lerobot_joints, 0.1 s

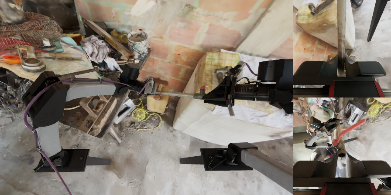R joints 3 56 54 -47 -44 38, 207 -254 183, 43 72 -54, -7 -57 -82, 27. L joints -45 122 82 8 44 51, 329 -59 47, -5 -92 -38, -88 22 -42, 19. Camera -24 -1 567, 52 -1 -85, -1 -100 0
{"right_j1.pos": 3.5, "right_j2.pos": 56.1, "right_j3.pos": 54.2, "right_j4.pos": -47.4, "right_j5.pos": -43.9, "right_j6.pos": 37.9, "right_grip.pos": 32, "left_j1.pos": -44.7, "left_j2.pos": 121.7, "left_j3.pos": 81.7, "left_j4.pos": 8.3, "left_j5.pos": 44.0, "left_j6.pos": 50.6, "left_grip.pos": 22}

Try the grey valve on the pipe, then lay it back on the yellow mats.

{"right_j1.pos": 6.2, "right_j2.pos": 54.9, "right_j3.pos": 57.0, "right_j4.pos": -47.5, "right_j5.pos": -42.4, "right_j6.pos": 15.1, "right_grip.pos": 0, "left_j1.pos": -44.3, "left_j2.pos": 121.9, "left_j3.pos": 81.8, "left_j4.pos": 8.2, "left_j5.pos": 44.5, "left_j6.pos": 51.3, "left_grip.pos": 0}
